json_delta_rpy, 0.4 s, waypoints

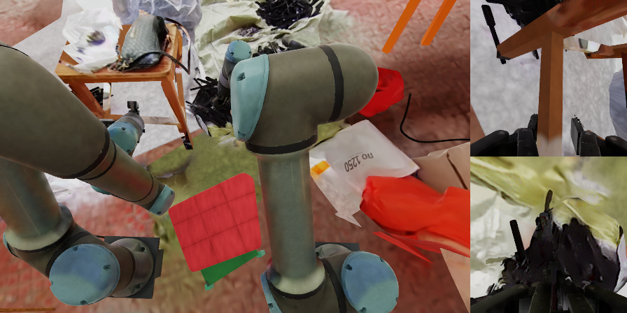R 606 54 68, 1 24 -97, -65 74 18, 9. L 480 341 181, 61 26 -75, 79 -5 62, 40. Camera 63 -33 968, 33 3 -94, 3 -100 -2

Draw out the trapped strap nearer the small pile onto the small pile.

{"right": {"position": {"x": 0.4, "y": -0.1, "z": -6.2}, "rotation": {"roll": 0.1, "pitch": -0.1, "yaw": 0.0}, "grip": 0.00}, "left": {"position": {"x": -4.1, "y": 0.0, "z": -8.1}, "rotation": {"roll": -0.3, "pitch": -1.2, "yaw": 0.1}, "grip": 0.45}}
